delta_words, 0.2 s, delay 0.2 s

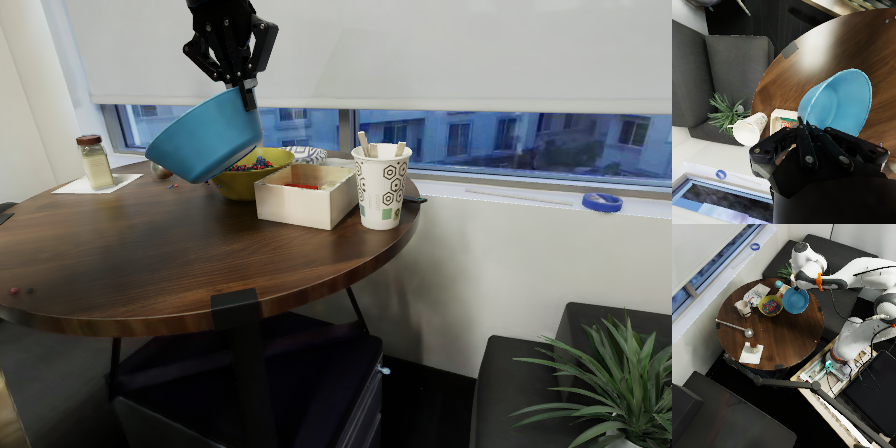R -119 59 518, 17 98 -7, -94 18 30, 4. Camera 253, -1 42 91, 100 3 0

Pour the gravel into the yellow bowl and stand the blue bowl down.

R left 8 down 45 near 52 tipaway 7 cw 1 tipleft 21 close 4
